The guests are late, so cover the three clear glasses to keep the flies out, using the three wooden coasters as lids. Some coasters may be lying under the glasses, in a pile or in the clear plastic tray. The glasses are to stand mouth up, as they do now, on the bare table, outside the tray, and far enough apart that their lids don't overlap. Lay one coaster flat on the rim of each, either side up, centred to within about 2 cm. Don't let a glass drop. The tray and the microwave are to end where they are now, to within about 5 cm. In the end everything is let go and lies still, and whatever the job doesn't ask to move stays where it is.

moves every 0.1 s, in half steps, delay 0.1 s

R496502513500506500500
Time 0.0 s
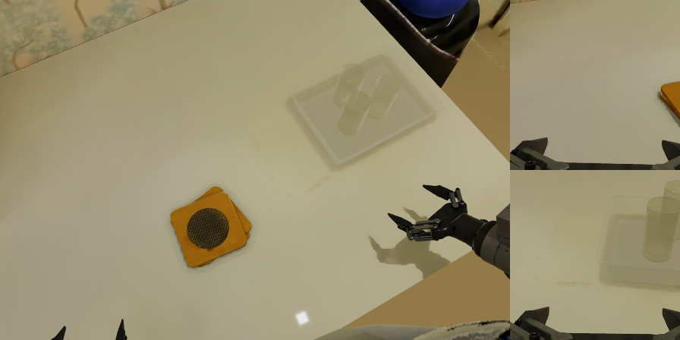C566 R578705325449559562579505561103e633658190 L427705266492559580599499511104e494669139

R491504529498512499500
R478504560499522497500e504552551
R470504585501530498500e518564582
R457504595501532498500
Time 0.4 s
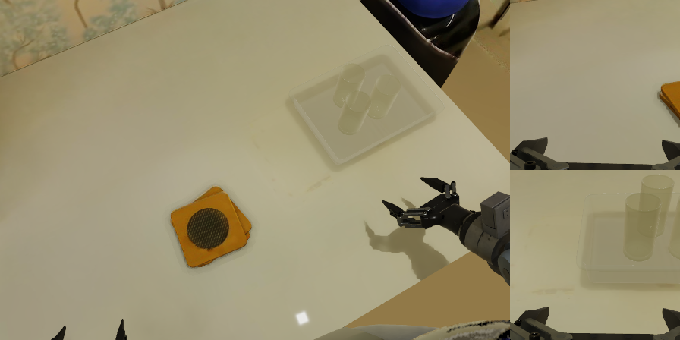C566 R576708336461561569589504546103e635665200 L427705266492559580599499511104e494669139

R457508599499536497500
R460514603498538495500e546548691
R457516608496540494500e499570697
R461512608498538495500e453582677
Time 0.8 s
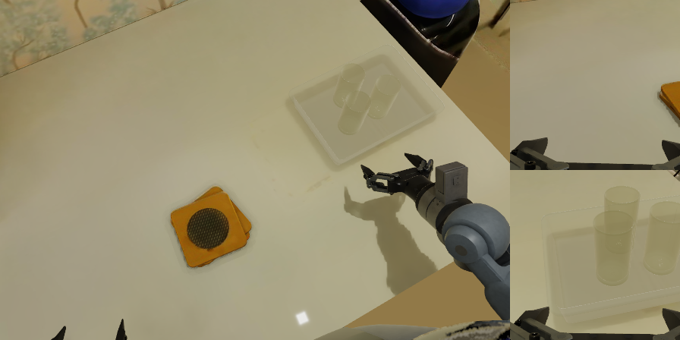C566 R570710355482563575598503521103e639676228 L427705266492559580599499511104e494669139

R460508601499534497500e419580645
R469506578498526499500
R475506561498520499500
R485504540501514498500e472512562
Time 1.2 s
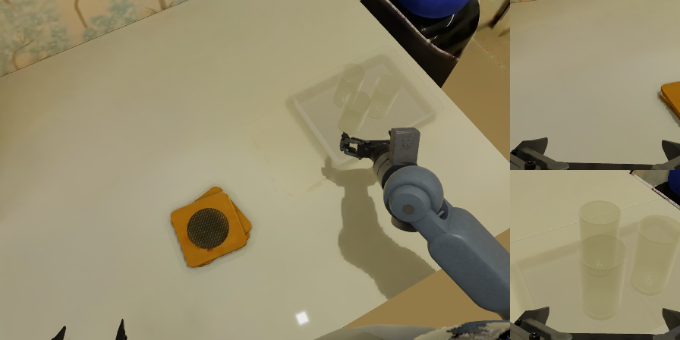C566 R564712372500564577600501500103e628687252 L427705266492559580599499511104e494669139

R488504525500508500500e504490553
R498500513
R499498506
hold
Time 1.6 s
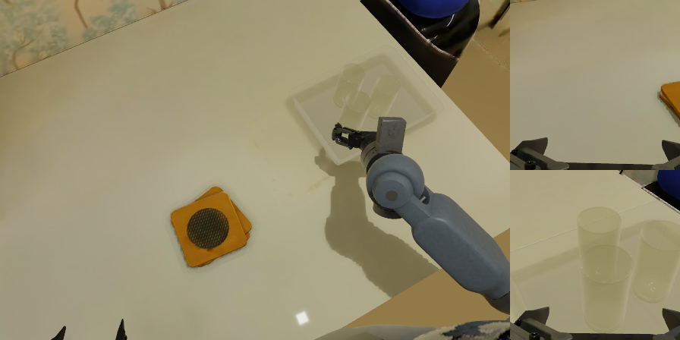C566 R563712375502564576600501496103e625688259 L427705266492559580599499511104e494669139

hold
R502508510
R502516519
R503534539e521476543
R504548555e525470559
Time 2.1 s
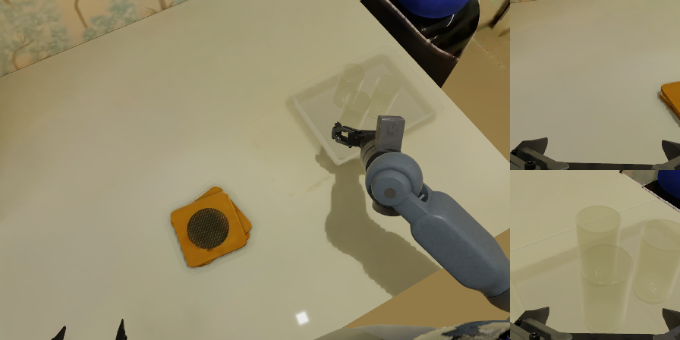C566 R562716378502564577600502496103e626687262 L427705266492559580599499511104e494669139

R512552563
R508554557
R508544548e502484541
R506538538e505480540
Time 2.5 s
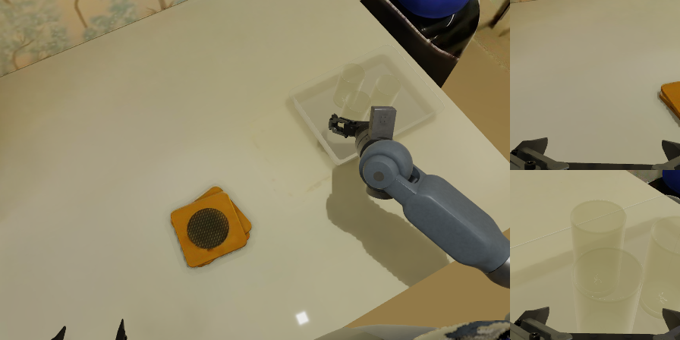C566 R564726391502564577600501496103e628683270 L427705266492559580599499511104e494669139

R507522528
R504514515
R501506507
Re504492511
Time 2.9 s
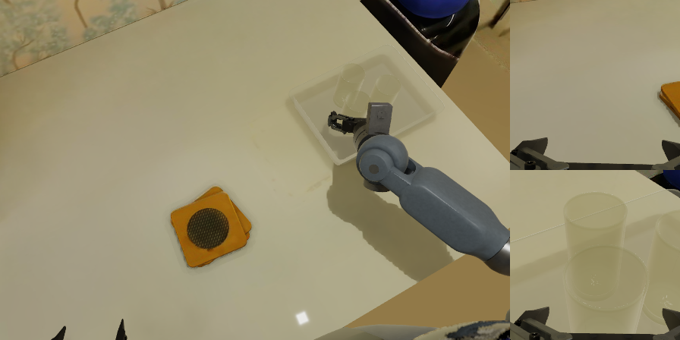C566 R565729393503564576600500496103e628682274 L427705266492559580599499511104e494669139

Re504492511
hold
hold
hold
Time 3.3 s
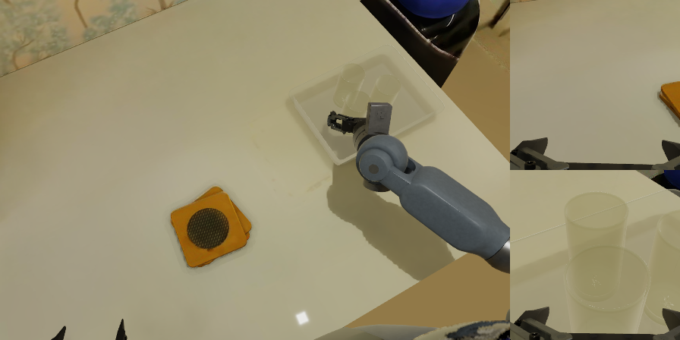C566 R564729393502564576600501496103e629681275 L427705266492559580599499511104e494669139

R499498502500502500460
R499498502500502500460
R498500499500500500460
R499502497500500500460
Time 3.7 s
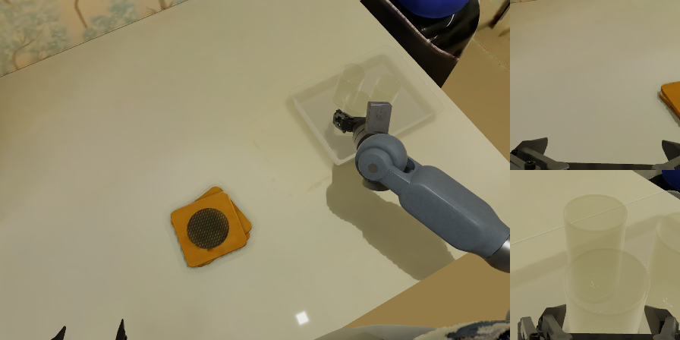C566 R564729394503564577600501496062e628681275 L427705266492559580599499511104e494669139

R500502500500500500460
R500502500500500500460
R500502500500500500460
R500502500500500500460
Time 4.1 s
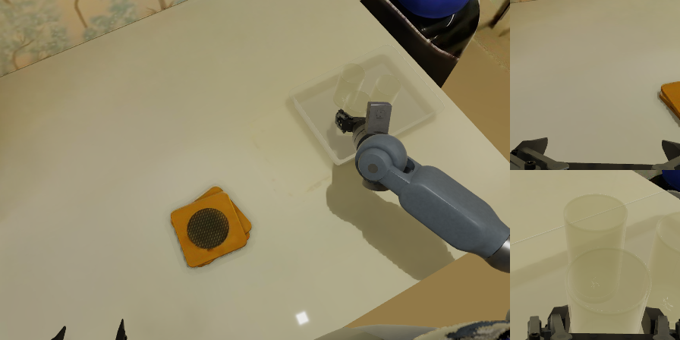C566 R564729393503565576600500496062e629681275 L427705266492559580599499511104e494669139

R500480500
R500456500
R501438503
R498430508e518472527
R499432506e522466533
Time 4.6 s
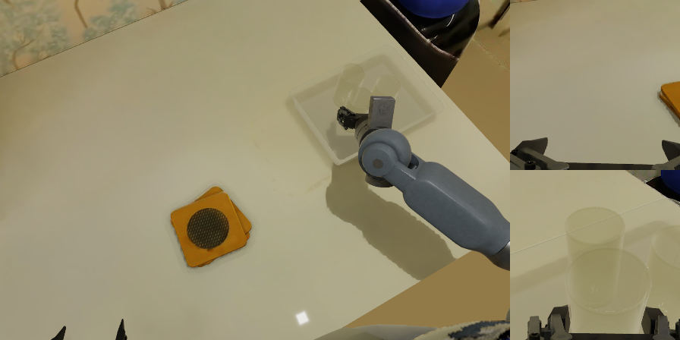C566 R564721393503566575600501495062e630679277 L427705266492559580599499511104e494669139

R498430508
R496434505
R497434505e516470527
R501452507e516472523
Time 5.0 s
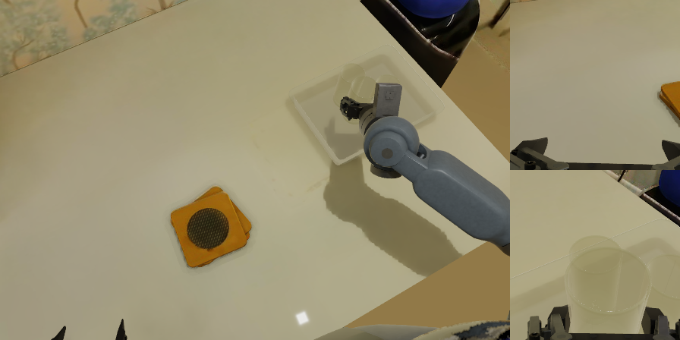C566 R564710393503566575600501496062e632675281 L427705266492559580599499511104e494669139

R501474507
R497494501
R499494502
R499492502
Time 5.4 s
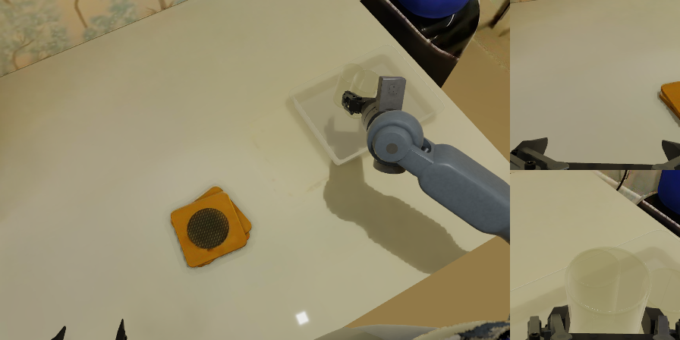C566 R564708393503565576600500496062e634672283 L427705266492559580599499511104e494669139

R499492502
R499494502
R501494503
R501496503
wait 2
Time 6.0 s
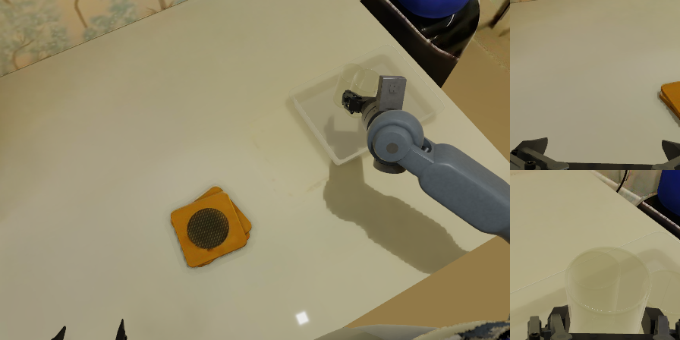C566 R564707393503564576600501496062e634672283 L427705266492559580599499511104e494669139

hold
R482500496500494500490
R464500492500486500490
R420502482500472500490e507478523
R392502475501462498490e504472533
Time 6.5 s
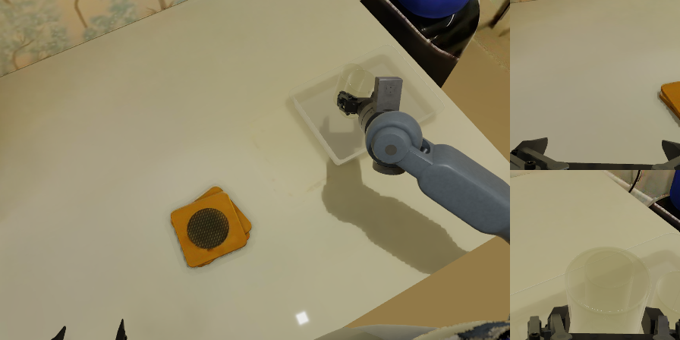C566 R556707392495564577600501506062e633672285 L427705266492559580599499511104e494669139

R373506468501460498490
R372512467498462499490
R366520465497466501490
R372520470500472500490e452504544
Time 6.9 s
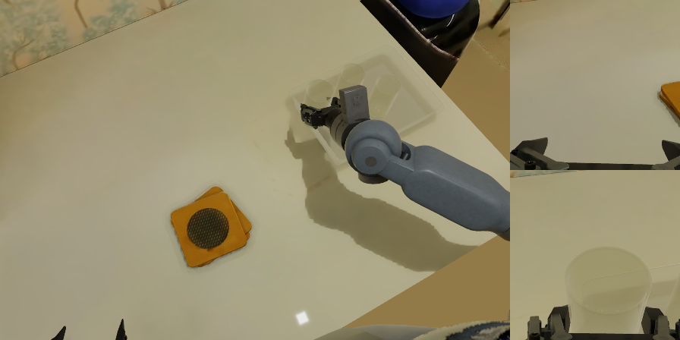C566 R530708386475564573595500532062e629671291 L427705266492559580599499511104e494669139

R368526465498472499490e448500548
R369524468500472500490
R369526468500472500490
R372530467499472497490
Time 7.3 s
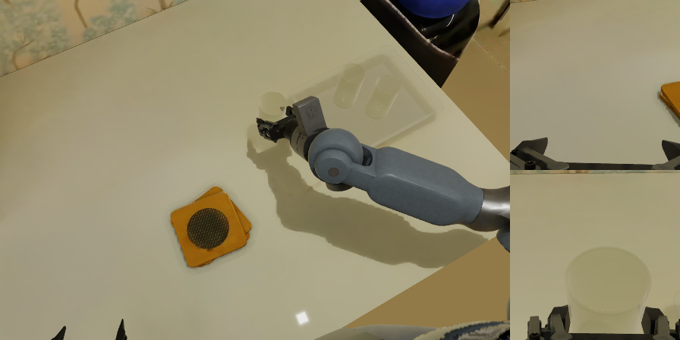C566 R502713379460564566586501551062e617672300 L427705266492559580599499511104e494669139

R372526470499472497490e433492548
R372526470498472499490e432484549
R373526473500472500490
R372528470500472500490
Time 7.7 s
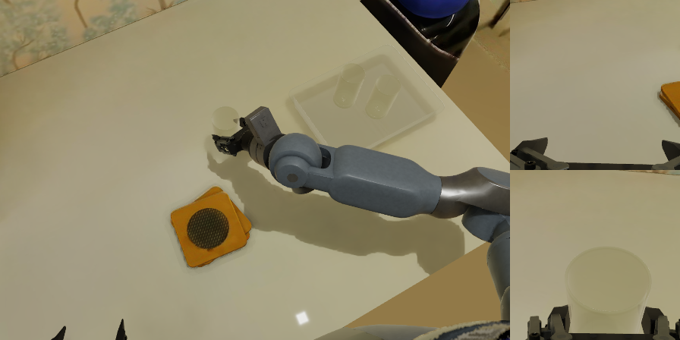C566 R475717372447564556573501568062e602671307 L427705266492559580599499511104e494669139

R381530471499474497490
R390530476501476498490e423474536
R431538487501486498490e450474529
R472544498499494497490
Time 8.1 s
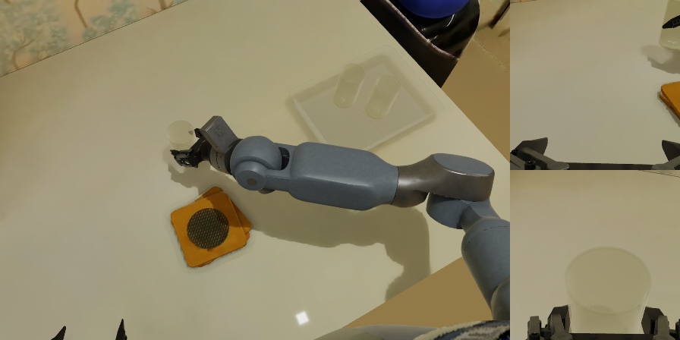C566 R453722366439564547561500579062e589669312 L427705266492559580599499511104e494669139

R493540501
R498532499
R499522497e497486510
R501520494e498482514
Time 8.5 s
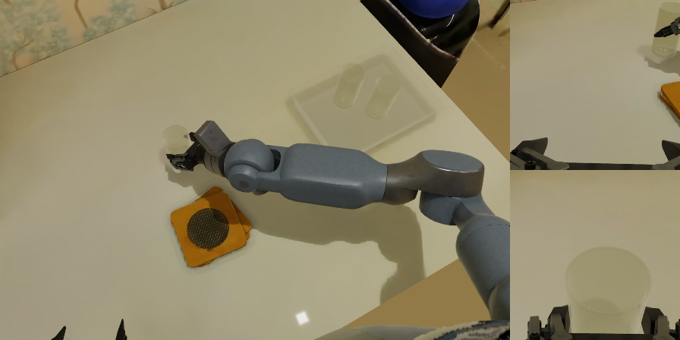C566 R452729366439564546561501580062e586668314 L427705266492559580599499511104e494669139

R502506501
R503504504
R502504501
R503504499
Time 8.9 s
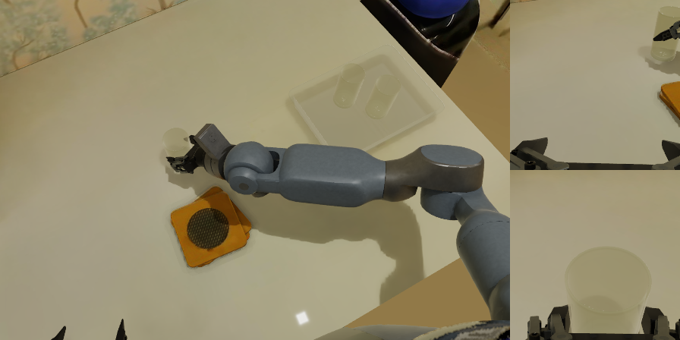C566 R452729367439564546561501580062e586666315 L427705266492559580599499511104e494669139

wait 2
R500502500500500500531
R500502500500500500531
R503502499500500500527
R503504499501500498510
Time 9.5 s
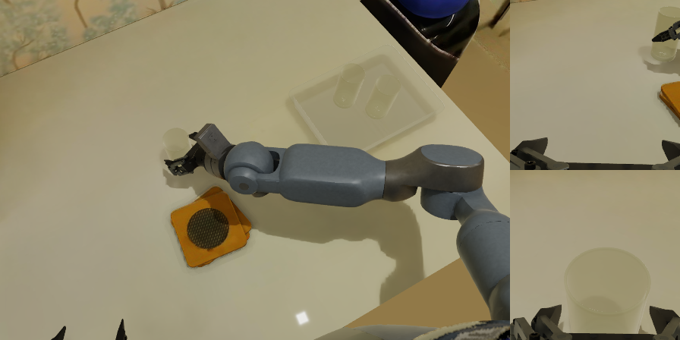C566 R452729367439564546561501580090e586666315 L427705266492559580599499511104e494669139

hold
hold
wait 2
R526474479
R550446460
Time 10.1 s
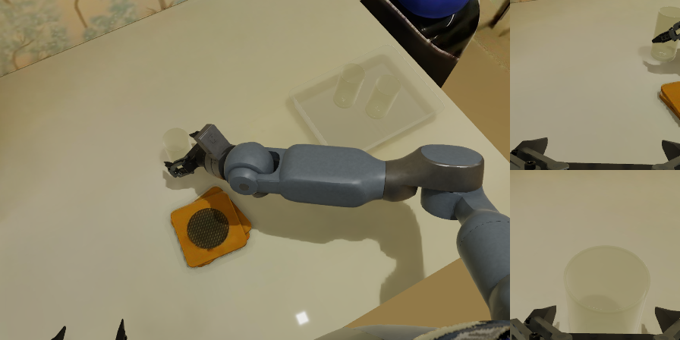C566 R454728366440565547561499579091e589666315 L427705266492559580599499511104e494669139

R558430448
R555426442
R532454462e543476507
R505482485e515480510
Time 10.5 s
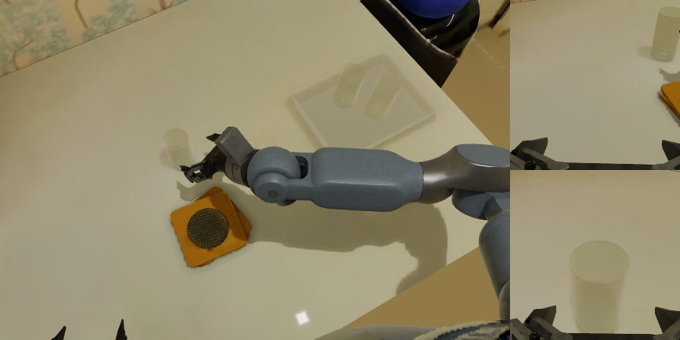C566 R465716357439565546561500579091e599664315 L427705266492559580599499511104e494669139

hold
hold
hold
R519498507499502502508
R535498510499504502508
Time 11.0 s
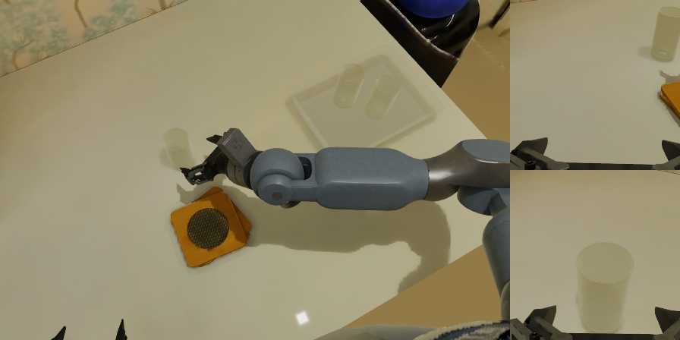C566 R466716357439564547561500579093e603661315 L427705266492559580599499511104e494669139

R573500515500510500506
R600498519500514500500e579472487
R618498523500516500500e592464480
R619492524500514500500
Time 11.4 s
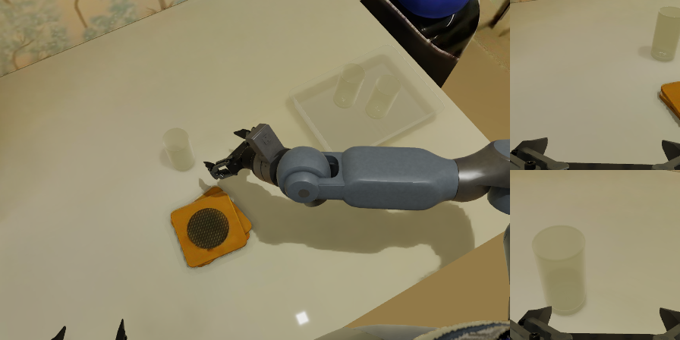C566 R485715362444564553568500573099e616657312 L427705266492559580599499511104e494669139

R620494522498514499500
R619494524499514502500
R618496523499514502500
R622498523500516500500e577468446
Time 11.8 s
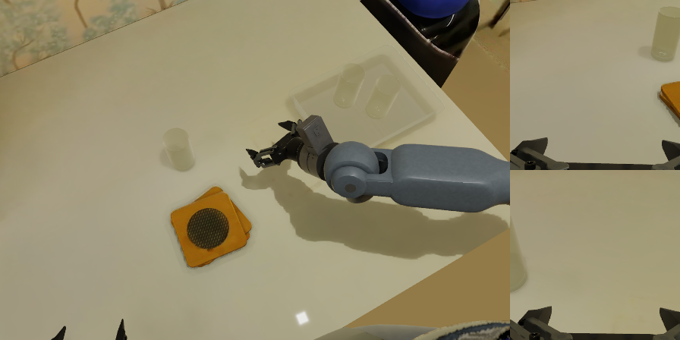C566 R511715368450564558576500565099e634648305 L427705266492559580599499511104e494669139

R619496524500516500500e572468443
R620498522498516499500
R621496525500516500500
R620496527500514500500
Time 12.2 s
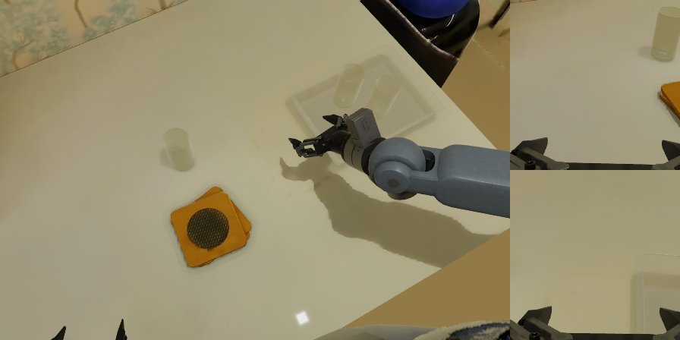C566 R536713374458564564583500555099e648639294 L427705266492559580599499511104e494669139

R621500525498514499500
R622496528500516500500
R624498528500516500500e536448453
R626498529500516500500e531448455
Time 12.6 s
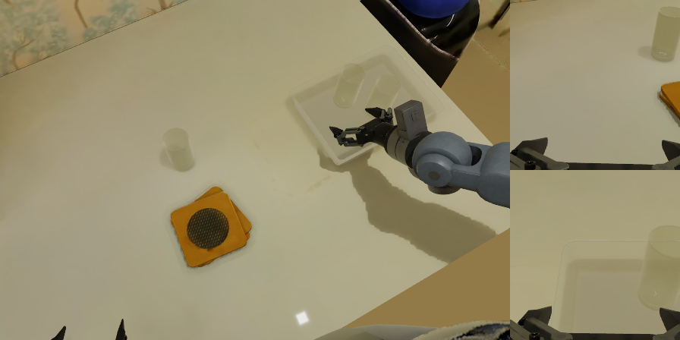C566 R561712380464564568589500546099e657626286 L427705266492559580599499511104e494669139

R618500526500516500500
R610500524499514497500
R586500519498512499500
R572500517500510500500
